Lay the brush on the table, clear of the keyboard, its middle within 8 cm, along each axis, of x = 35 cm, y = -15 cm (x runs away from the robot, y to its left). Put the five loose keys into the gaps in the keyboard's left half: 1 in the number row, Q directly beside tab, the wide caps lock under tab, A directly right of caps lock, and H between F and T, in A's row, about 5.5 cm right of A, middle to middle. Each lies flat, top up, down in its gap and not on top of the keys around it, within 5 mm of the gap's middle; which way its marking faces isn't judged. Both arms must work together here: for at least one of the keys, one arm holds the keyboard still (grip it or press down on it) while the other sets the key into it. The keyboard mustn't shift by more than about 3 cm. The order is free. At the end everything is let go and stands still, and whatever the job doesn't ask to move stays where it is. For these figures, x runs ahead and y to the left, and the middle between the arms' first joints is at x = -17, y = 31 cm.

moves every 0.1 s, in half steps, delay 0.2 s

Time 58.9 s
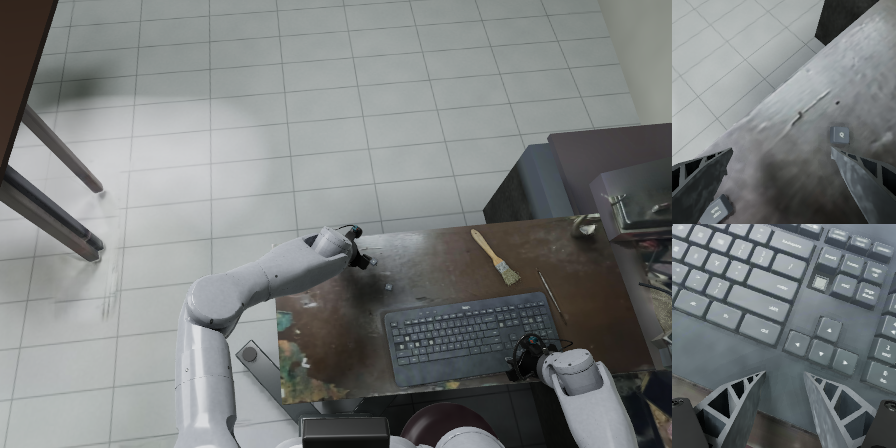C566 R618809289484594531588500547029e618708204 L519805359526590535580500440079e446709295

L548496483e536502502
L529498491500504500500e522502500
L513500495e508500499
L500502500
hold
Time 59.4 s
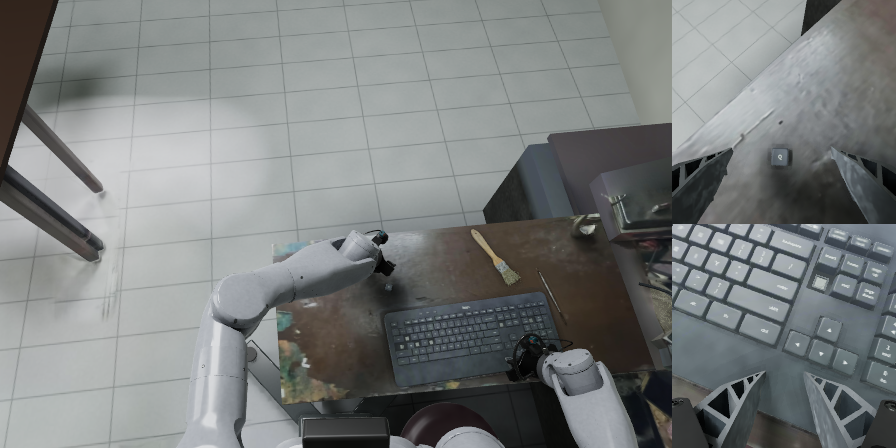C566 R618809289484594531588500547029e618708204 L530804355527590533577500437079e455709296

hold
hold
L500508500500504500460
L498514500500508500460
L496516500500506502465
L496516500500502502484
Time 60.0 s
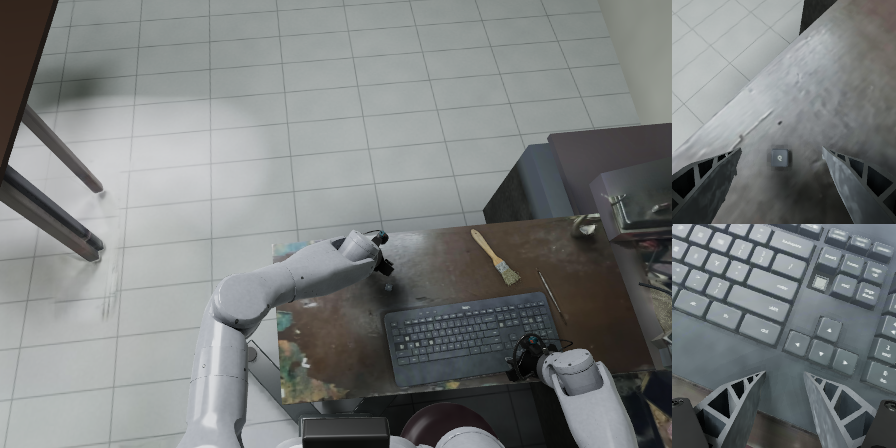C566 R618809289484594531588500547029e618708204 L530805355528590532575500434046e455710296

L498518498500500500494
L498518498
L498518498
L500518500
L500518500
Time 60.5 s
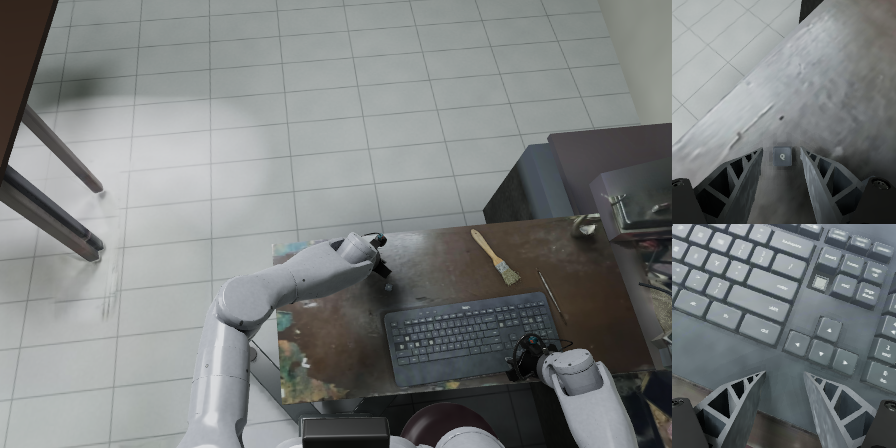C566 R618809289484594531588500547029e618708204 L530809355528591532575500434030e456711295

L500512498
L500506498
hold
L500500500500500500481
L500500500500500500481
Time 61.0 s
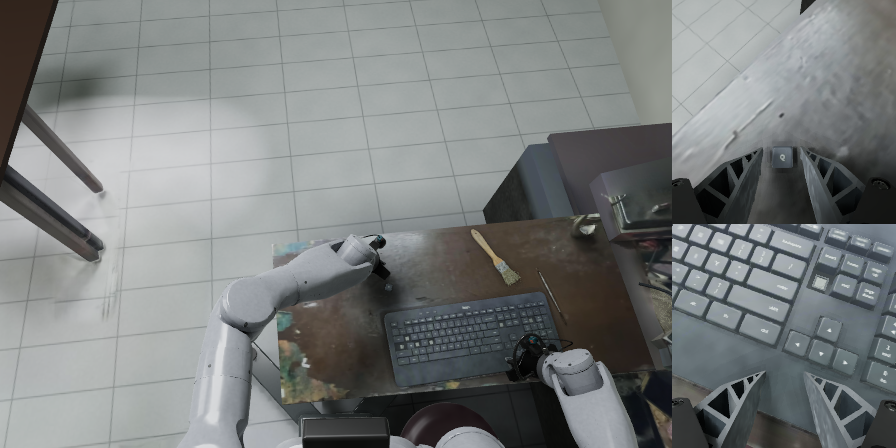C566 R618809289484594531588500547029e618708204 L530812355528591532575500434030e457713295

L500500500500500500490
hold
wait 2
L500488500500500500506
L500476500
L502468502
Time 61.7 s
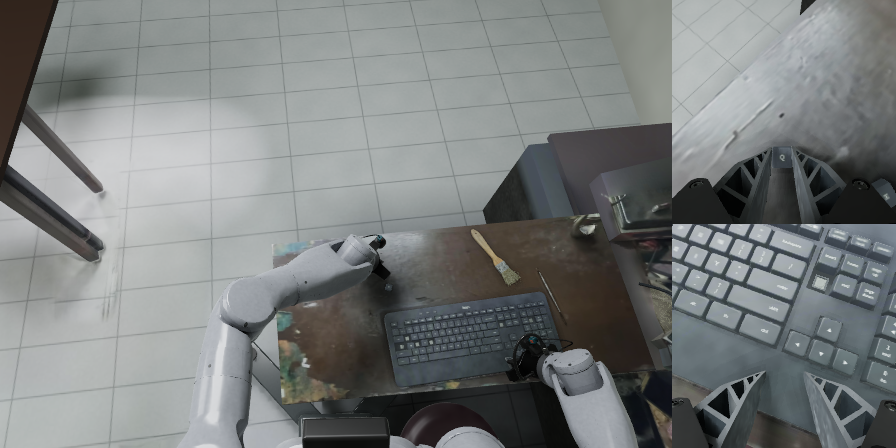C566 R618809289484594531588500547029e618708204 L529811355528591532575500434016e457712295

L502466502
L500478502
L500490502
hold
hold
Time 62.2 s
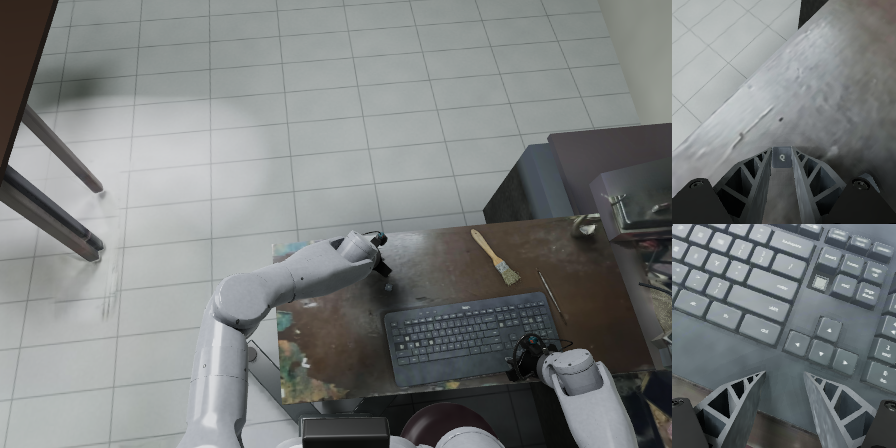C566 R618809289484594531588500547029e618708204 L530806355528591532575500434016e455709296

hold
L515494492500506498500e504494502
L551482459504522498500e512480505
L588474413506542497500e521464508
L605474366506558497500e529450509
L586482336504564500500e535440508
L555494321500564504500e536438504
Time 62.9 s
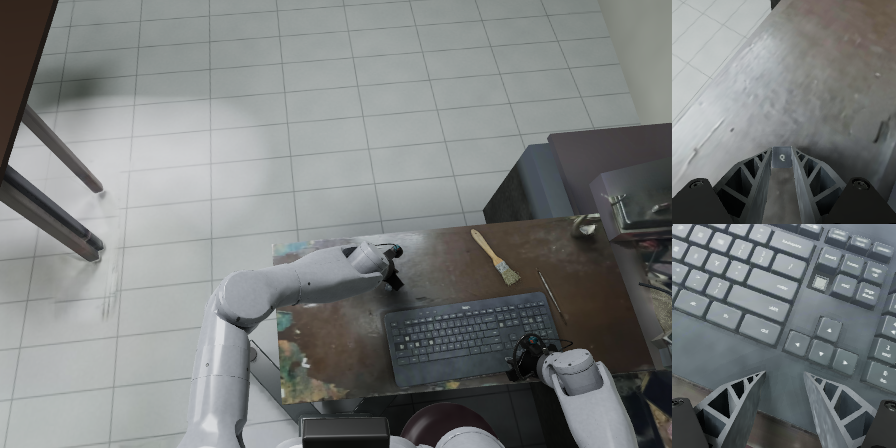C566 R618809289484594531588500547029e618708204 L545802339538589527556501417016e458703297

L518506331497558508500e532442501
L491510360497544508500e526452499
L483508414497528506500e514468497
L489504467498512504500e506488499
L496502496
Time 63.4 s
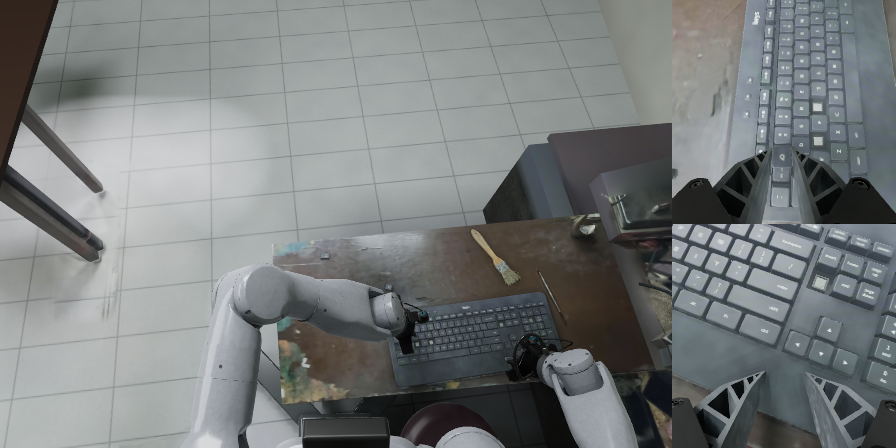C566 R618809289484594531588500547029e618708204 L550802301542591506515500401016e465692298

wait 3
L498504498
L498508496
R500502500 L500510496
L500510496
L498510498
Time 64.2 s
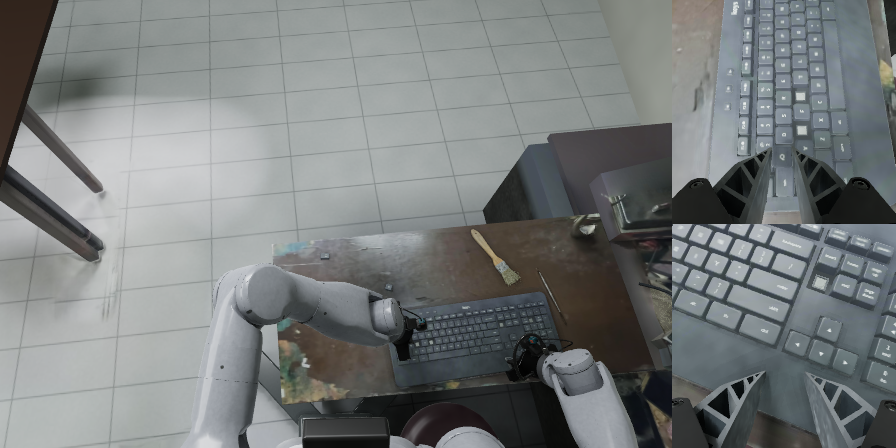C566 R618809289484594531588500547029e618708204 L550803300542591505514500401016e466691298

L498510498
L500508498
L500506500
R500504498 L500506500
R500504498 L500508500
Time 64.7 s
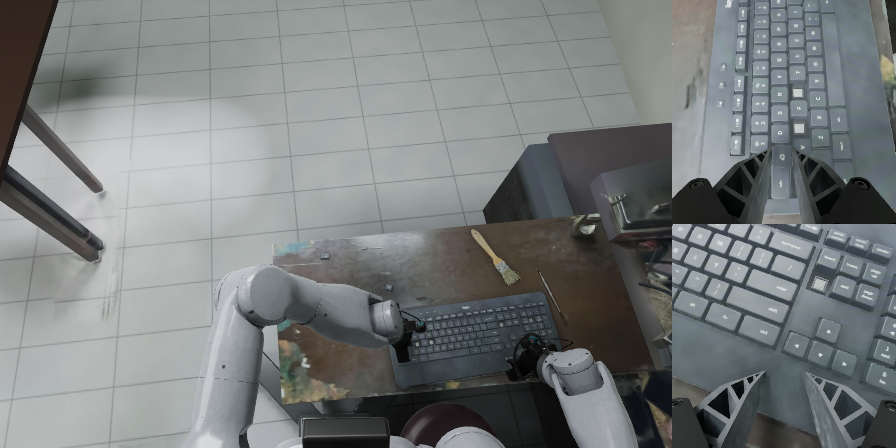C566 R618809289484594531588500547029e618708204 L549805300542591505513500401016e466692298

R500504498 L502508500
R500504496 L502508502
R500506496 L502510502
R500506496 L502510500
R500506496 L500506500
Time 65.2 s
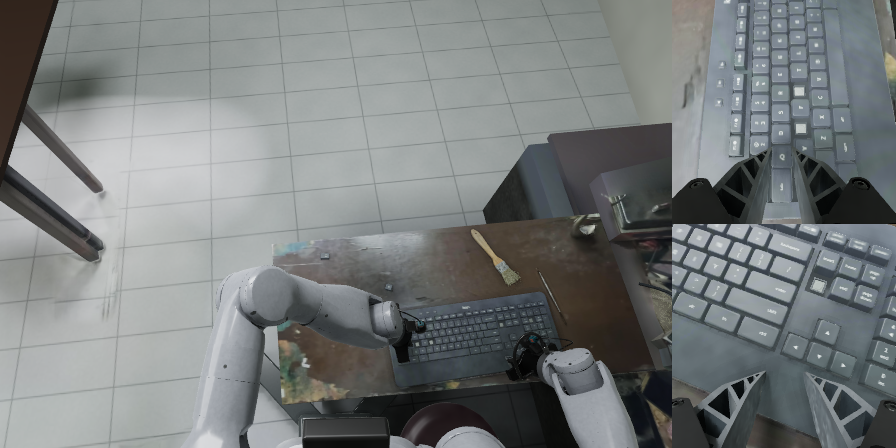C566 R618809289484594531588500547029e618708204 L550807300542591506514500401016e466693297

R498506496 L500502500
R498506496
R501506494
R501506494
R499506494
R499506494
R499506494
R501506494
R501506494
R499506494
R499506494
R499506494
R499506494 L500500500500498500514
R501506494 L500498500500498500507
R501506494
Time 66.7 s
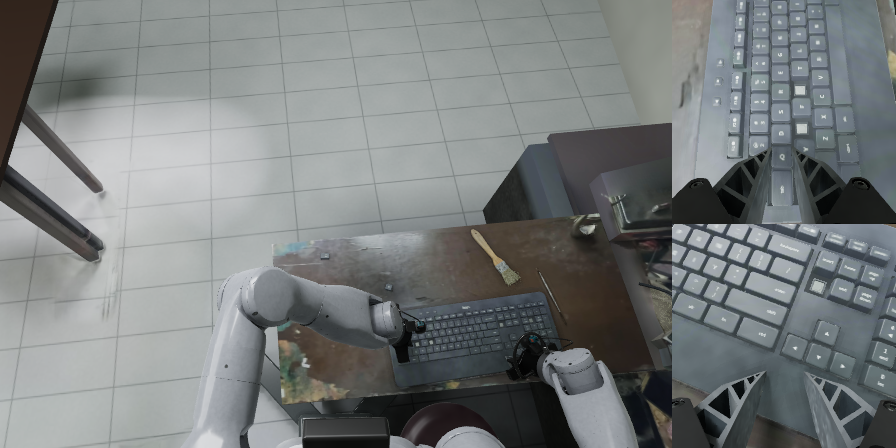C566 R618809290483594531588500547029e618708204 L550807300541591506514500401020e467694297

R499506494
R499506494 L500492498500500500507
R500504496 L500486498500500500507
R500504496 L502484502
R500504496 L502484502
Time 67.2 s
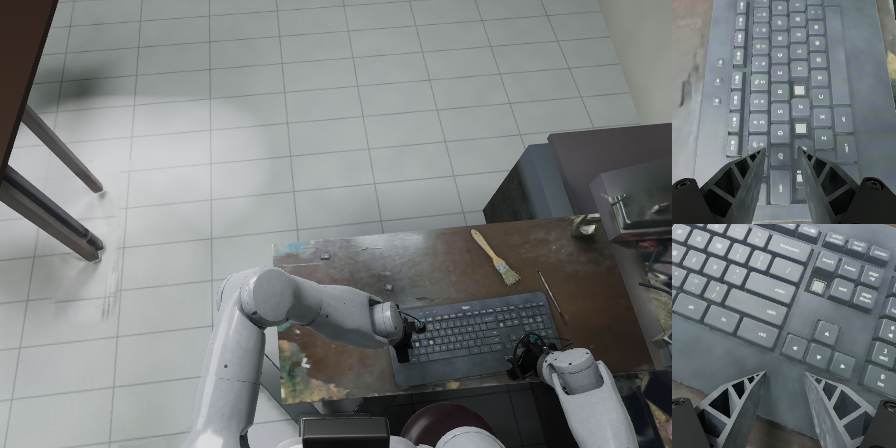C566 R618809290483594531588500547029e618708204 L550806300541591506514500401029e466694297

R500504496 L500486500
R500504496 L500488500
R500504496 L500488502
R500504496 L500488502
R500504496 L500490502
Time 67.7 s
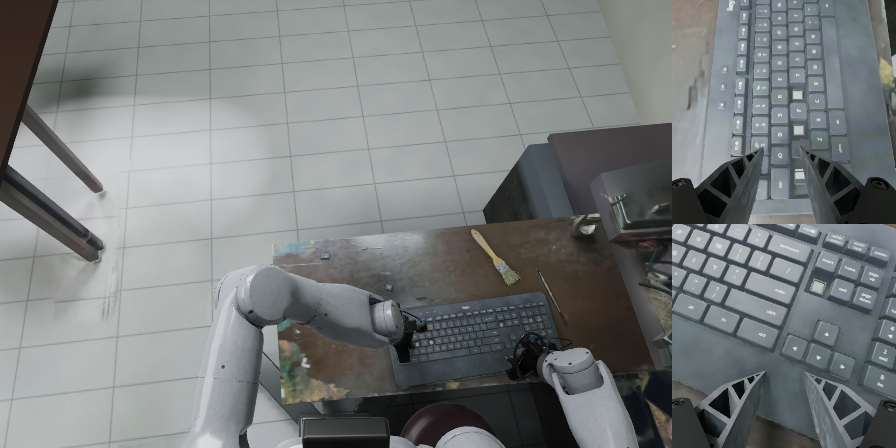C566 R618809290484594531588500547029e618708204 L550803300542591506514500401029e466691298

R500504496 L500490502
R500504496 L500490502
R500504498 L500490500
R500504498 L500490500
R500504496 L500490500
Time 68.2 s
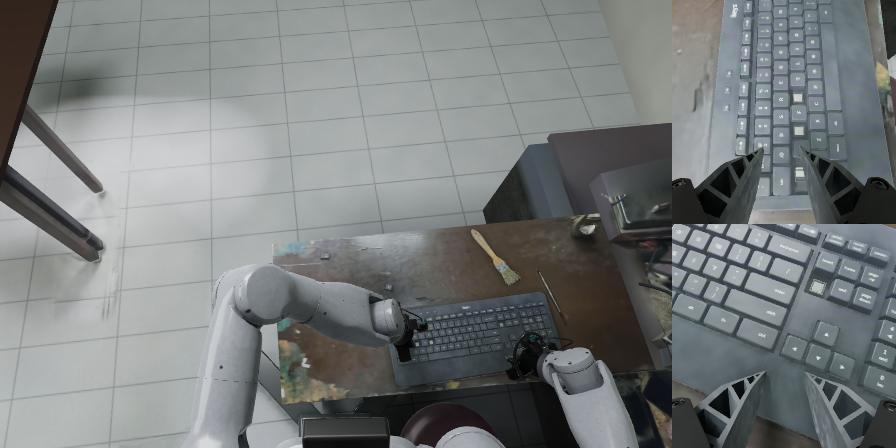C566 R618809290484594531588500547029e618708204 L550801300542591506514500401029e465690298

R500504496 L500490502
R500504496 L500490502
R500504496 L500490500
R500504496 L500494500
R500504496
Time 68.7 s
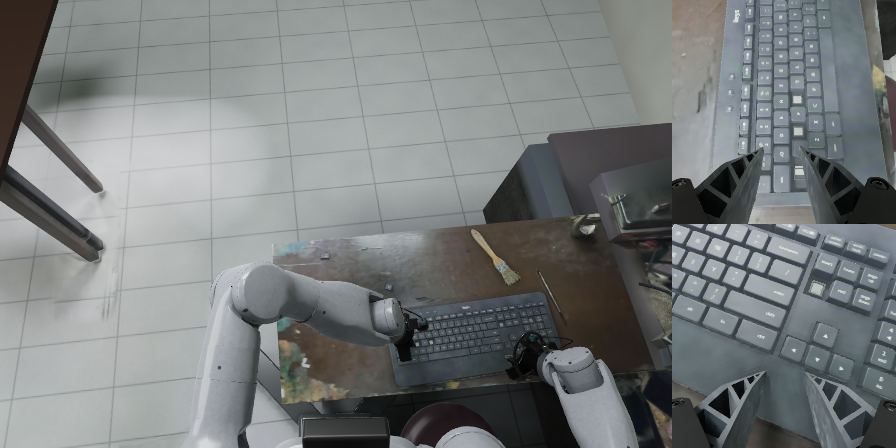C566 R618809290484594531588500547029e618708204 L550799300542591506514500401029e465689298

R500504496
R500504496
R500504496
R500504496
R501504494
R501504494
R500504496
R500504496
R501504494
R501504494
R500504496
R500504496
R501504494 L505500507500496498500e500502500
R501504494 L517498528503482494500e502510500
R500504496 L530498557503464490500e506520501
R500504496 L532502578503448486500e508530499
R501504494 L522506595503436488500e510538499
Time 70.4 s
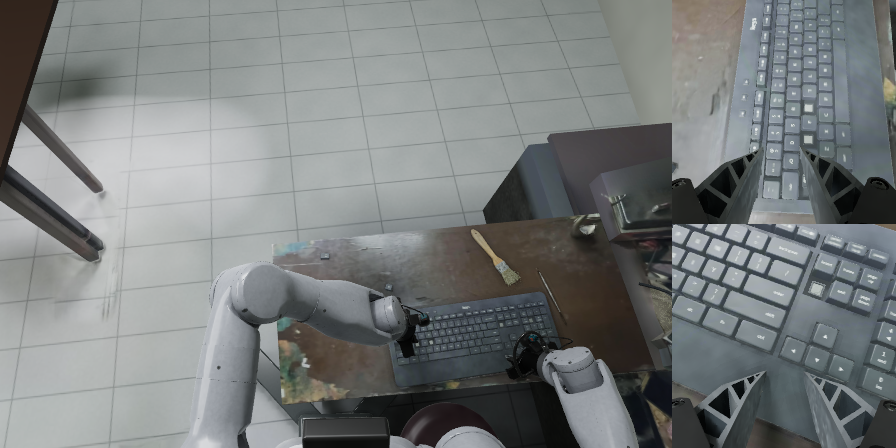C566 R618809290484594531588500547029e618708204 L553798306543589513528500404029e465691298

R501504494 L502514599501428492500e510542497
R500504496 L480520594498422496500e513542495
R500504496 L458528578494424501500e511542493
R501504494 L448532557491430505500e511538493
R501504494 L446534535491438507500e511534493
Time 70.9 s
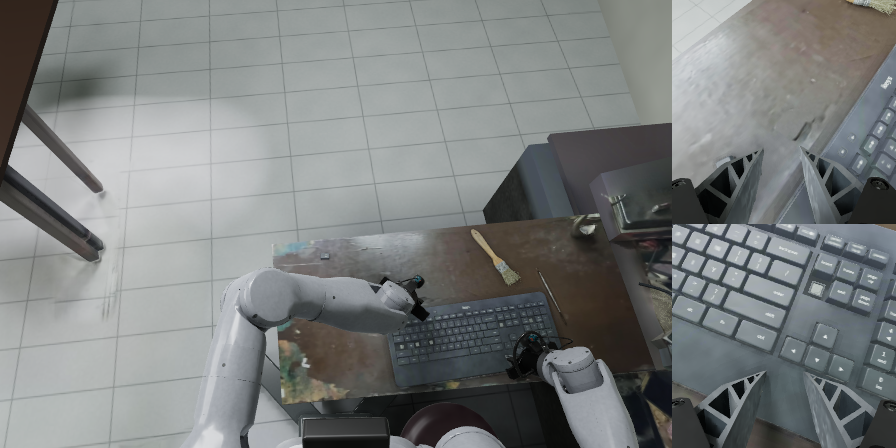C566 R618809290484594531588500547029e618708204 L550802331529587539582499443029e467699297

R500504496 L454530513491454507500e509526495
R500504496 L474520503494472503500e504516496
R501504494 L492508501498490500500e502508498
R501504494
R500504496
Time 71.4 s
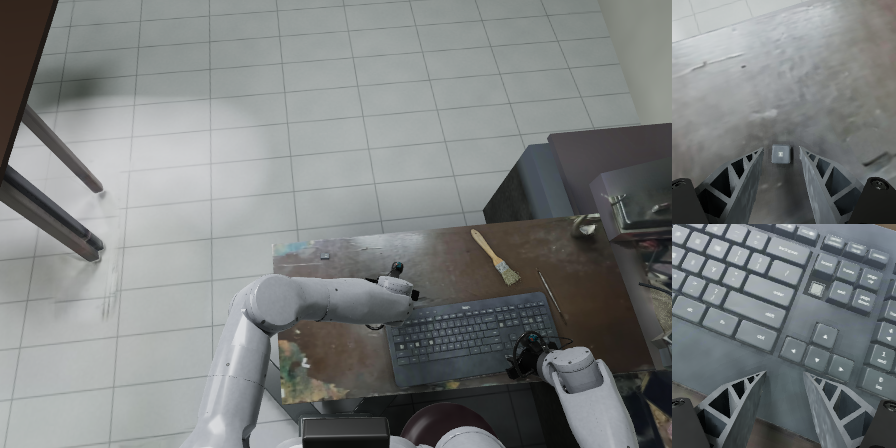C566 R618809290484594531588500547029e618708204 L540807336510591541597500476029e469705296

R500504496
R501504494
R501504494
R500504496
R500504496
R501504494
R501504494
R500504496
R500504496
R501504494
R501504494
R500504496 L498510502500504500500
R500504496 L496520504500508500500
R501504494 L491516505
R501504494 L494514503
R500504496 L498518502
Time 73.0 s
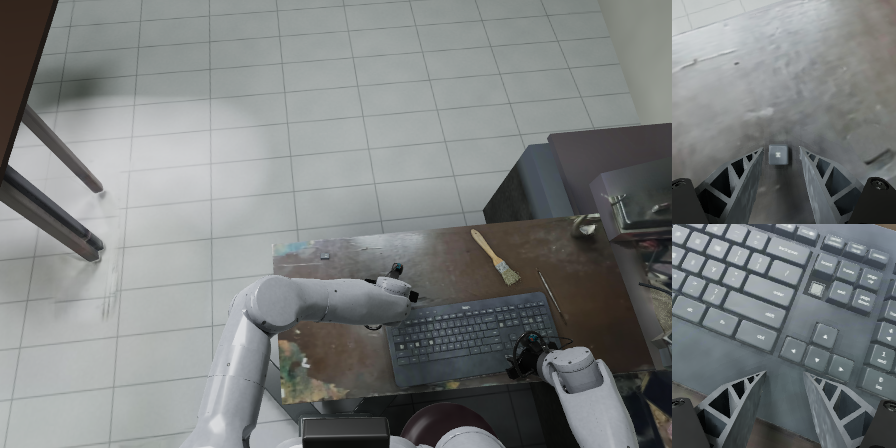C566 R618809290484594531588500547029e618708204 L540810336512590541596500472029e469706295

R500504496 L500518500
R501504494 L500508502
R501504494
R500504496 L498500502500502502482
R500504496 L498500502500502502482
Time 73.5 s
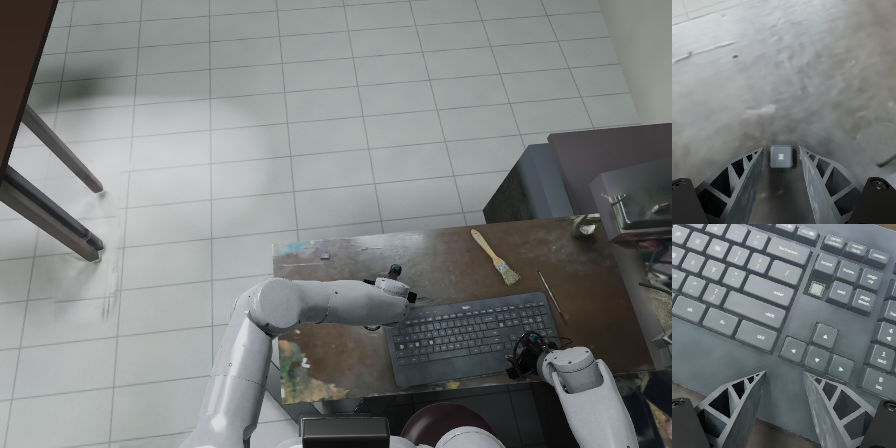C566 R618809290484594531588500547029e618708204 L540813336512591541596500472029e469708295

R501504494 L500498502500500500490
R501504494 L500498502500500500495
R500504496 L500500502500500500495
R500504496 L500500500500500500495
R501504494 L500488500500500500505
R501504494 L500476500
R500504496 L500470500
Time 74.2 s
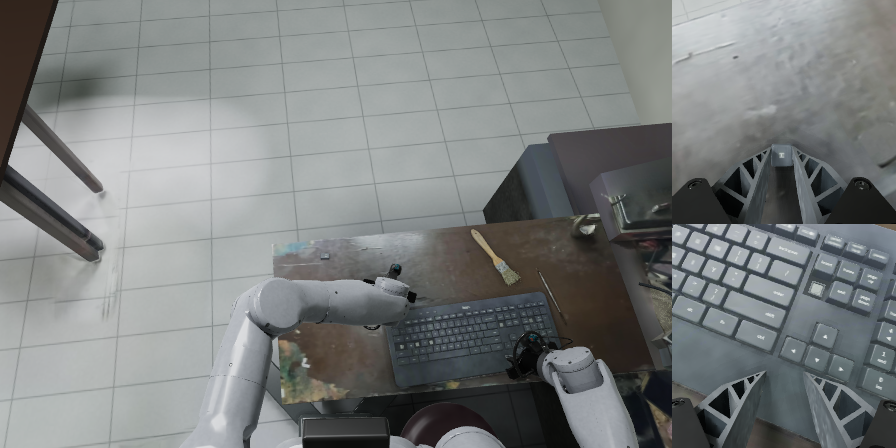C566 R618809290484594531588500547029e618708204 L540812336512591540596500471017e469707295

R500504496 L500470500
R501504494 L500470500
R501504494 L500472500
R500504496 L500484500e490500501
R500504496 L500496500e494508499
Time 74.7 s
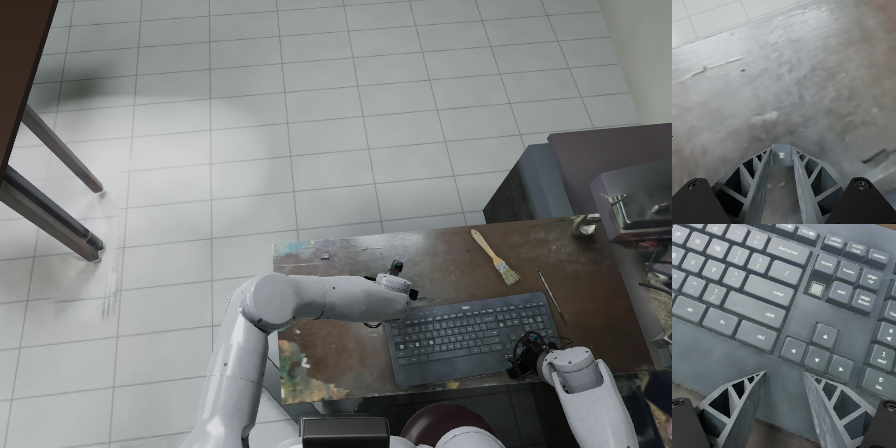C566 R618809290484594531588500547029e618708204 L539804337512590541596500471017e467703296

R501504494 L500502496
R501504494 L500502496
R500504496
R500504496
R501504494
R501504494
R500504496
R500504496
R501504494
R501504494
R500504496
R500504496 L512498497502508498500e504498500
R501504494 L545490489507528495500e510494499
R501504494 L584484469509554493500e520488498
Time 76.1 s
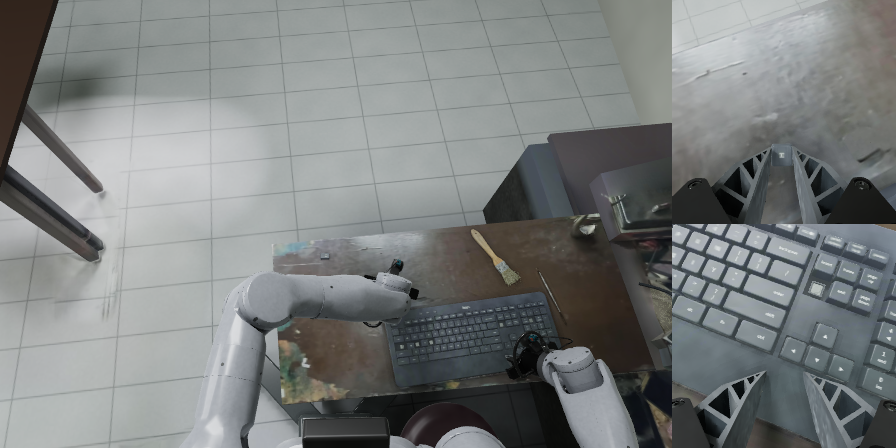C566 R618809290484594531588500547029e618708204 L540804336514590541595499470017e467703296

R500504496 L605480439509574491500e528482497
R500504496 L602484406507584495500e530476497
R501504494 L579496384504588502500e533476495
R501504494 L549506374501586508500e533478493
R500504496 L516512383499574514500e529478495
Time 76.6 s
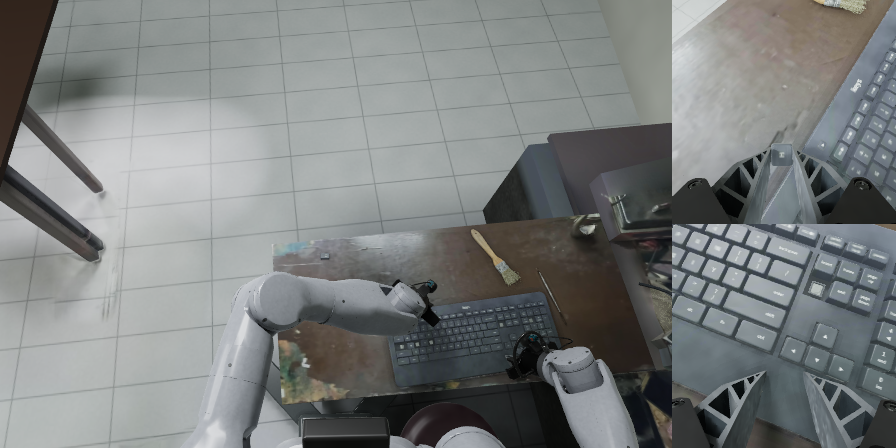C566 R618809290484594531588500547029e618708204 L564801317543587526555498416017e472699296

R500504496 L497514409499556514500e523482494
R501504494 L491510449499534510500e515488495
R501504494 L494504481500514504500e506494499
R500504496
R500504496
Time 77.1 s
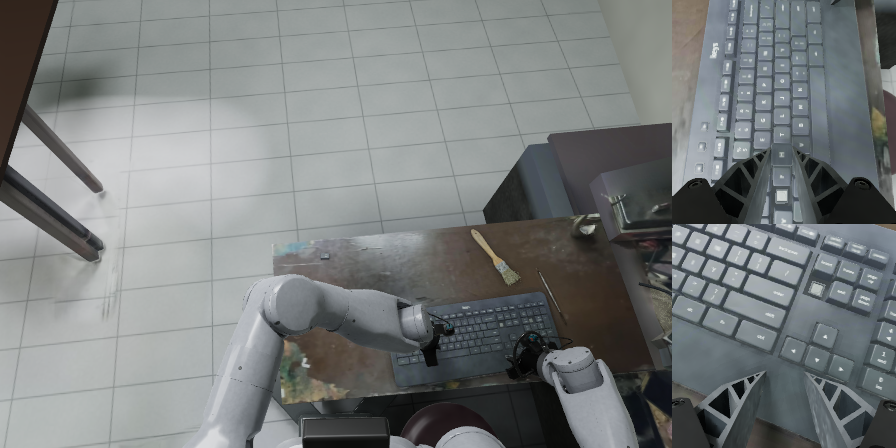C566 R618809290484594531588500547029e618708204 L565803297542591506514500401017e477696295

R501504494
R501504494
R500504496
R500504496
R501504494
R501504494
R500504496
R500504496
R501504494
R501504494
R500504496
R500502496 L500504500
R500502496 L498506500
R500502498 L498508500
L498510500e488526503
R500502500 L498510500e484530502
L500506498
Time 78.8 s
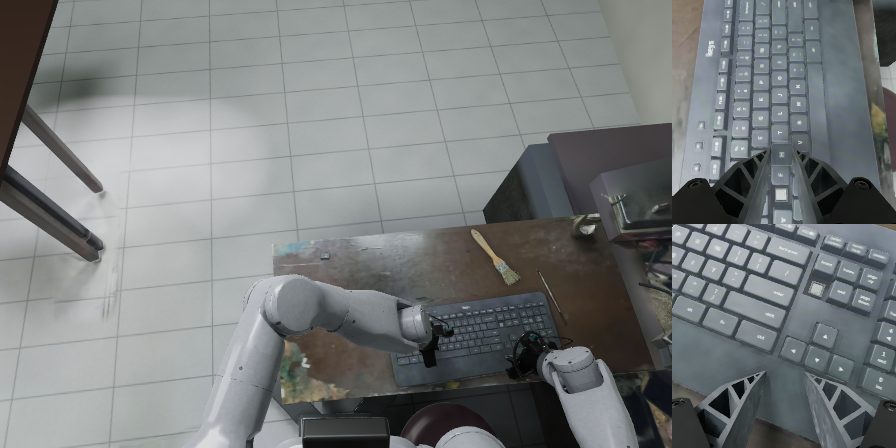C566 R618809290484594531588500547029e619708205 L565804297542591506513501401017e477697295

L502506502
R500504498 L502506504
R500504496 L502508502
R500504496 L502510500e490526499
R500504496 L502510500e488530499
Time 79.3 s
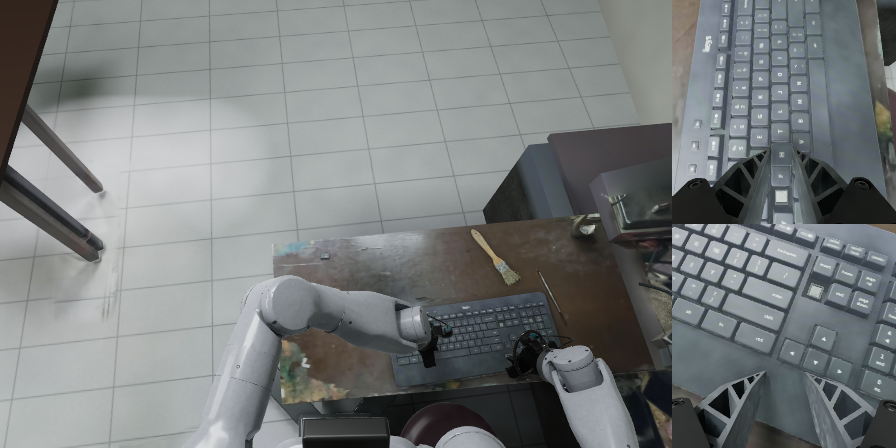C566 R618809291484594531588500547029e619708205 L565806297542591506514500401017e475701295

R500504496 L502508500
R500504496 L500504502
R500504496
R500504496
R500504496
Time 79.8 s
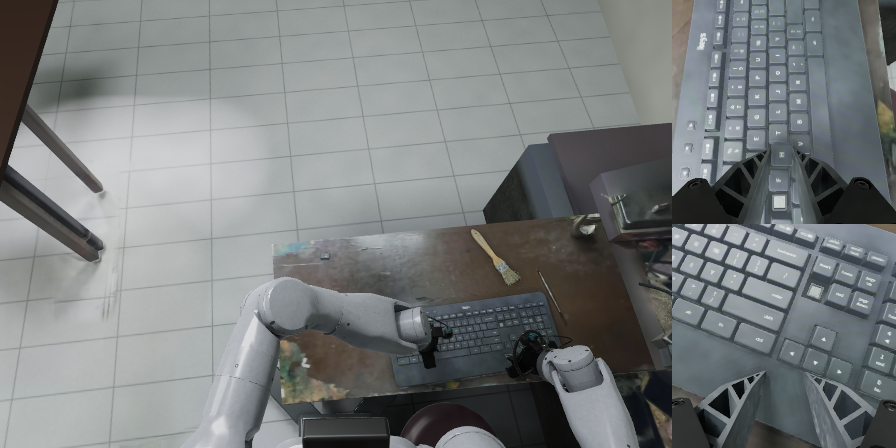C566 R618809291484594531588500547029e619708205 L566807297542590505514500401017e475704295

R500504496
R500504496
R500504496
R500504496
R501504494
R501504494
R500504496
R500504496
R501504494
R501504494 L500500502502498502514
R500504496 L500500502502498502507
R500504496
R501504494 L499498506
R500504496 L500492504500500500507e486510503
R500502496 L500486504500500500507e484508502
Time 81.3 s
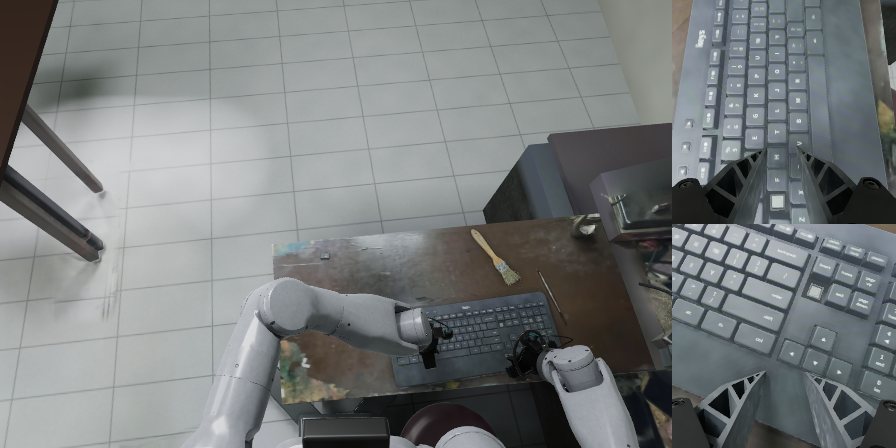C566 R618809291484594531588500547029e619708205 L565808297541591506514500401023e474704295

R500502496 L502484500
R500504496 L503484490
R500504498 L503486492
L503486494
R500504496 L503488492
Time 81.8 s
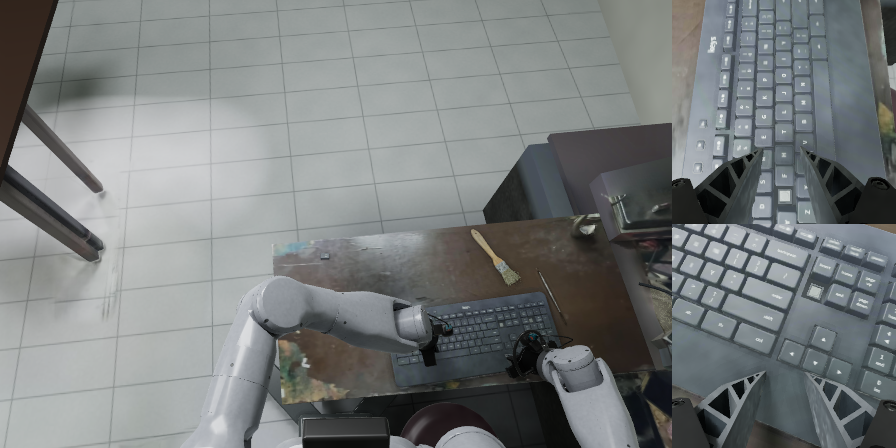C566 R618809291484594531588500547029e619708205 L565804298541591507515501401029e472705295

R500504496 L503488492e490508501
R500504496 L503490492e490510501
R500502496 L505492490
R500502496 L503492490
R500504498 L503490490
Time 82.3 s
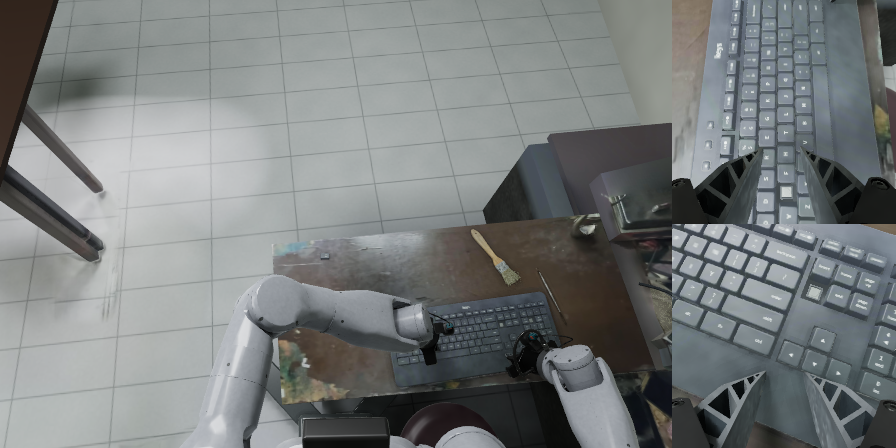C566 R618809291484594531588500547029e619708205 L565802298541591507515501401029e471705295

L503488492
L503488494
L503490494
L503490492
L503490492
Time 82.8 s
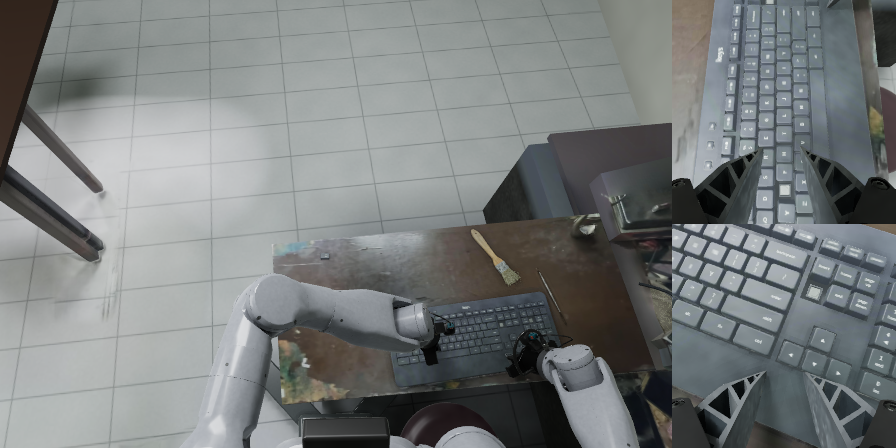C566 R618809291483594531588500547029e619708205 L565800298541591507515501401029e470704296

L503492492e492508499
L503496494e494508499
L503498490
L503498490
L503498490
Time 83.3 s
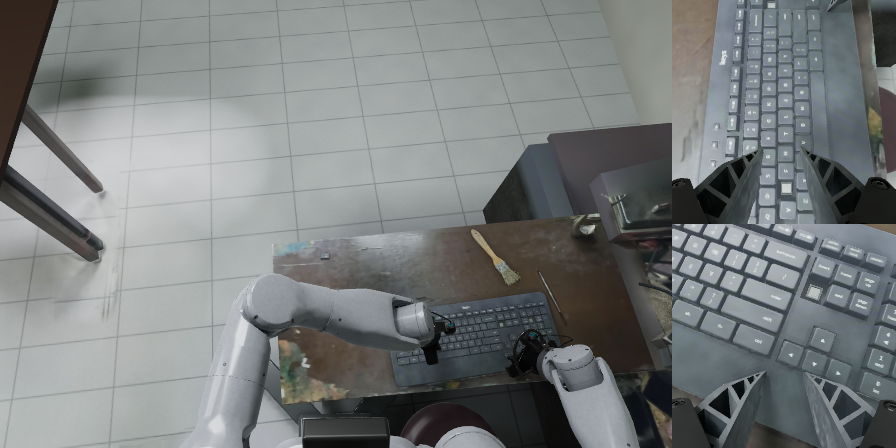C566 R618809291483594531588500547029e619708205 L565799298541591507515501401029e469704296

L503500494
L502500496
hold
hold
hold
